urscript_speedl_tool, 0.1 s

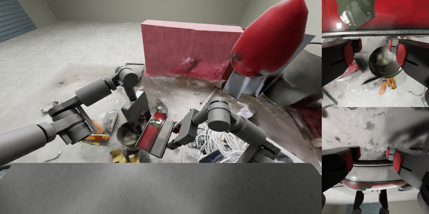R 82 729 320, -30 95 11, -37 0 -93, 106. L -117 725 407, 12 99 -8, -48 -1 -88, 106. Base. Camera 995, 0 77 64, 100 0 0

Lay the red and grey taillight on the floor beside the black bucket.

speedl(in_tool([0.000, 0.000, 0.000, 0.00, 0.00, 0.00]), a=5) # right
rq_move(0) # right
speedl(in_tool([0.000, 0.000, 0.000, 0.00, 0.00, 0.00]), a=5) # left
rq_move(2) # left
set_base([-0.029, -0.030, -0.10])
